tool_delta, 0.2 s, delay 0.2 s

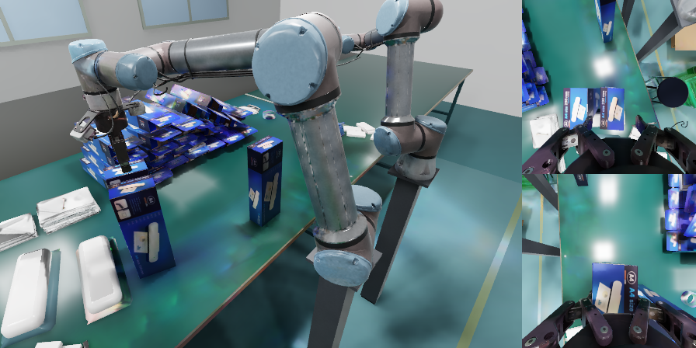R 337 515 1566, -2 100 2, -72 -2 70, 73. L -385 439 704, 1 100 0, 49 0 -87, 87. Camera 874, 0 56 83, 100 0 0

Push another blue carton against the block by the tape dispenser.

R359522502496500500499 L500500500500500500501
